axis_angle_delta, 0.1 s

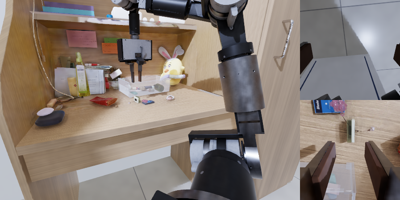R 457 -569 109, 0 0 -100, 47 88 0, 27. L 328 266 -100, 0 6 -100, -71 70 4, 74. Base. Head -62 17. Camera 92 -40 215, 46 -83 -31, -87 -49 -1

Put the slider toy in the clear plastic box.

right position: 0.0 0.1 -0.4; rotation: -0.54 0.20 0.82 0.1; gripper: 2.7
left position: 0.0 0.0 0.0; rotation: -0.09 -0.99 -0.08 0.1
base: 0.0 0.0 0.0
head: 0.2 0.0
